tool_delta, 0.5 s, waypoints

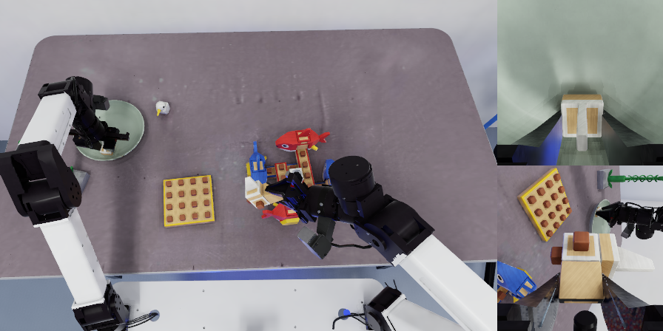R 57 635 223, -77 54 34, -50 -84 22, 31. L -387 846 425, 1 100 -2, 99 -1 -11, 31. Camera 866, 1 91 41, 100 -1 0

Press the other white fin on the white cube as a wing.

R500500500500500500469 L501499499500500500469
